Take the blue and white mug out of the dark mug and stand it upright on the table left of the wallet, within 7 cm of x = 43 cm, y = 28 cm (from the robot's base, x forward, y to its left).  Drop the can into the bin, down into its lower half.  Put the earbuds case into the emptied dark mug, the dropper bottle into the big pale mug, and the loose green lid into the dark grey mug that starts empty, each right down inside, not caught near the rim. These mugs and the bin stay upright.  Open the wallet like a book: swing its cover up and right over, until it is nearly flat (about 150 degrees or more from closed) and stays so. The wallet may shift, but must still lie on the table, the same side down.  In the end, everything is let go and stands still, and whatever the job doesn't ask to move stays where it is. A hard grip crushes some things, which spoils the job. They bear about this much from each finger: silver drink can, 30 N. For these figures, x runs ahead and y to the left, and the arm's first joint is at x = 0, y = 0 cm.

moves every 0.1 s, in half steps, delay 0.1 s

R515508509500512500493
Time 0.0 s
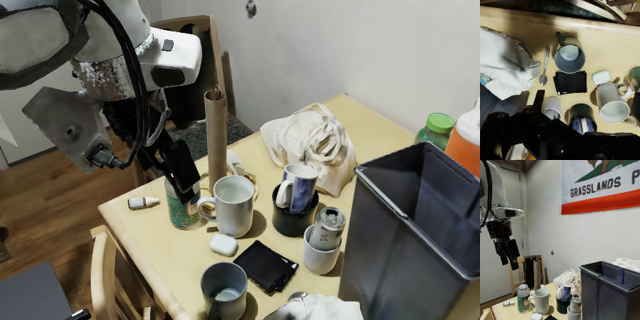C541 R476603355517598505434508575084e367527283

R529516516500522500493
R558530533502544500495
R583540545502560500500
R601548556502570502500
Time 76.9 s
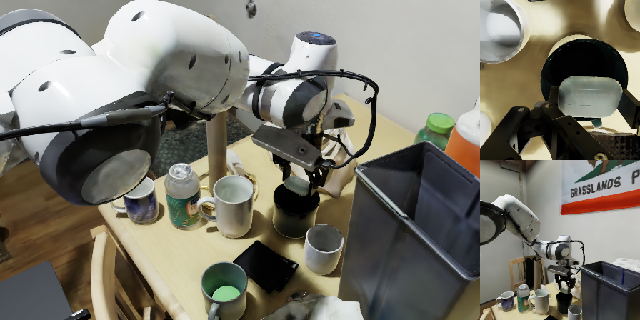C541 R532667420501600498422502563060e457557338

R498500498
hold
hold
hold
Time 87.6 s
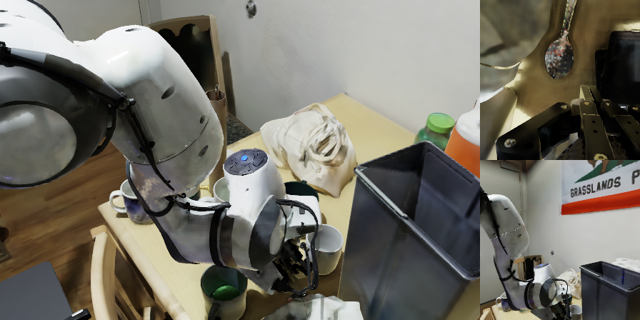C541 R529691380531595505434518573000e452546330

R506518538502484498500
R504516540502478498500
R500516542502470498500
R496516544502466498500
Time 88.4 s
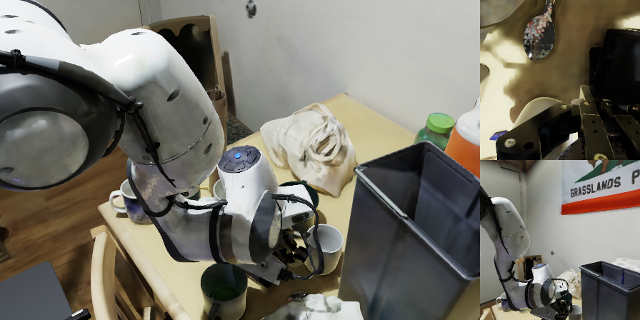C541 R526691387531595510421520558000e453547331

R494520534504474502500
R499520526504482502500
R503520520504488500500
R505520520504492500500
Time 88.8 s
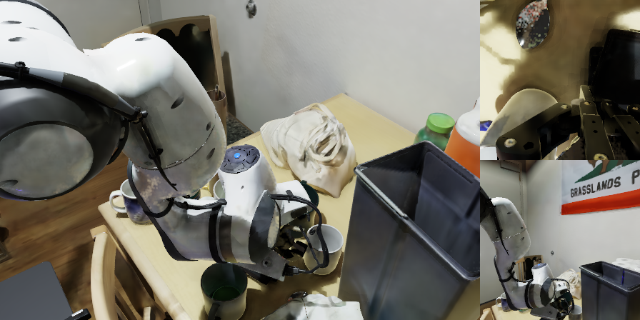C541 R525691389529595513415519549000e454548329

R505520518504492500500
R505520518504494502500
R507520516
R507518514
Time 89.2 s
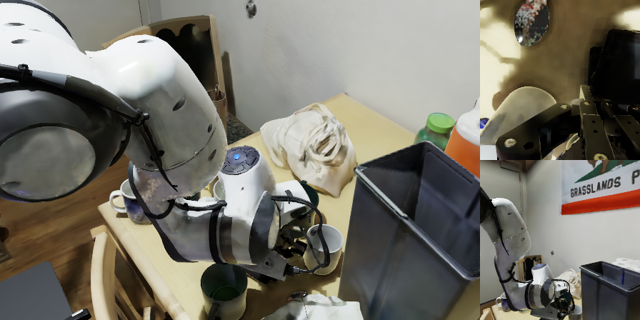C541 R524692390529595514414519548000e454548329

R505518514
R505518514
R505518514
R505518514
R505498514
R507480516
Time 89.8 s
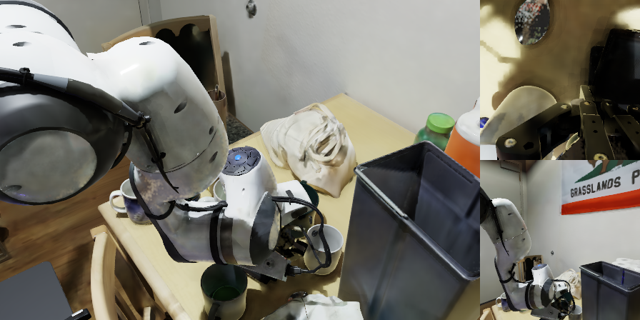C541 R525692390529595515414519547000e455548329

R511476517500512494500
R517476515495526484500
R523480515488546473500
R525478525486560463500
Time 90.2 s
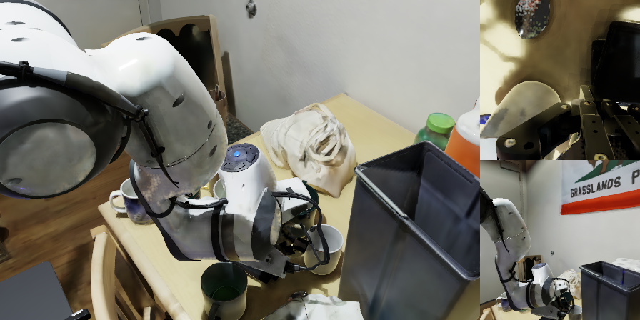C541 R526691391532594513417521552000e452548333

R526474531488560461500
R530478528488556463500
R531486516493538474500
R532494500495522484500
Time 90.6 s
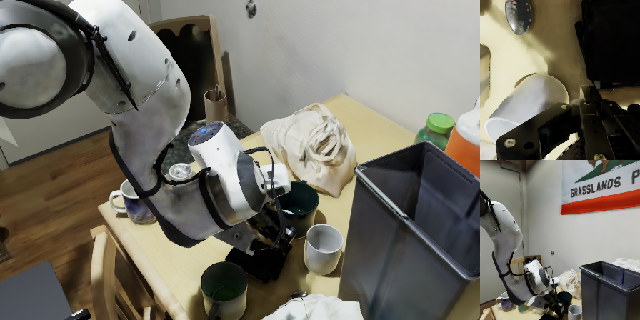C541 R526688396548588496438537569000e440548350

R531498488497512490500
R527498484498508494500
R521496489500506494500
R514496497500506496500
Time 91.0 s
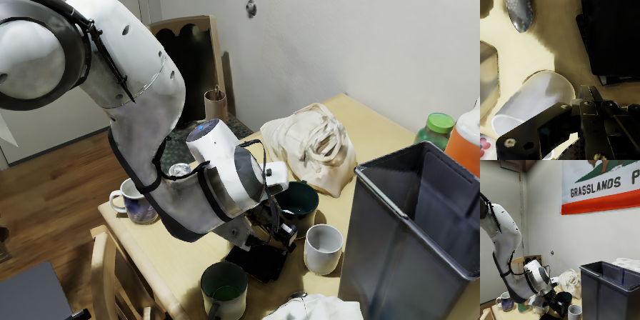C541 R529688395551586492443540572000e438550353

R510496499
R506498502
hold
hold
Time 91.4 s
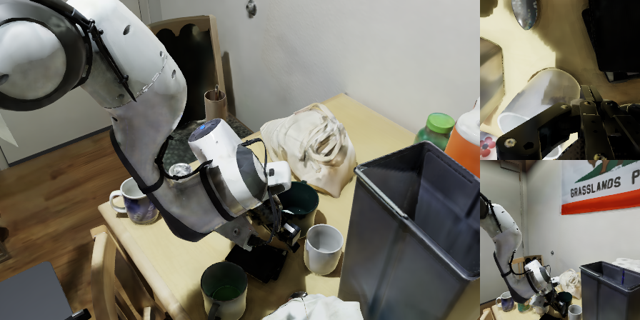C541 R530688395552585492446541573000e438550354

hold
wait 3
R500510498
R500522498
R500528500
